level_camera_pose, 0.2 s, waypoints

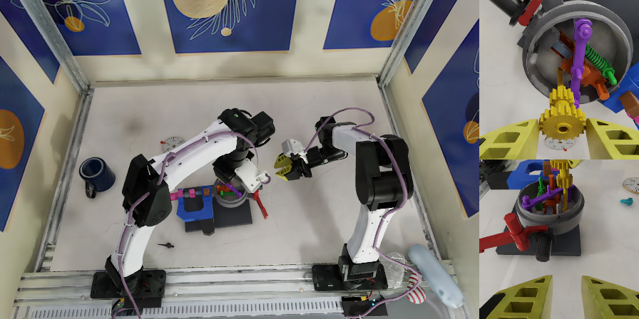R 106 870 475, -90 42 -15, -16 1 99, 19. L -38 836 453, -16 98 10, -65 -3 -76, 33. Camera 977, -1 86 51, 100 1 0
R526717369410542485484501599019 L490709363484598510435497424033

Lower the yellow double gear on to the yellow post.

R526717369410542485484501599018 L491708363486598512435500424000
